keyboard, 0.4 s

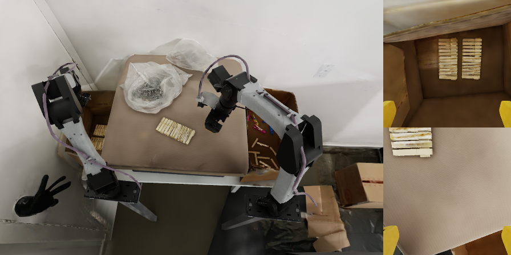R 113 747 436, -16 98 10, 46 -2 89, 93. L -522 913 556, -28 96 -2, 11 5 99, 93. Camera 1281, 2 89 46, 100 -2 0

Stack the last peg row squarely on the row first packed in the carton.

R> d82 r20 s9 i1 j1 L> d67 r77 s16 e3
